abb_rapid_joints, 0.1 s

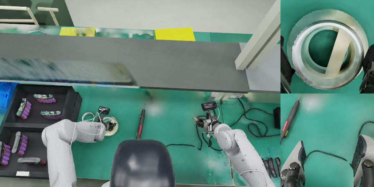R joints -84 -8 95 -121 2 15 48, 455 -311 353, 66 31 -69, 28 -95 -17, 71. L joints -11 -70 68 -83 -56 13 15, 508 233 57, 55 -9 -83, -17 -98 0, 102. Camera 42 -7 1376, 47 2 -88, 5 -100 0
T_ROB_R: MoveAbsJ [-83.6,-7.8,95.0,-120.6,1.8,14.7,48.5], vmax, fine, tool0;
T_ROB_R: g_MoveTo 71.5;
T_ROB_L: MoveAbsJ [-11.0,-69.8,68.5,-82.5,-55.9,12.5,14.9], vmax, fine, tool0;
T_ROB_L: g_MoveTo 101.8;

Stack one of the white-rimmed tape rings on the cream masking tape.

T_ROB_R: g_MoveTo 72.4;
T_ROB_L: MoveAbsJ [-10.6,-69.9,68.4,-82.1,-55.9,12.4,15.1], vmax, fine, tool0;
T_ROB_L: g_MoveTo 61.4;
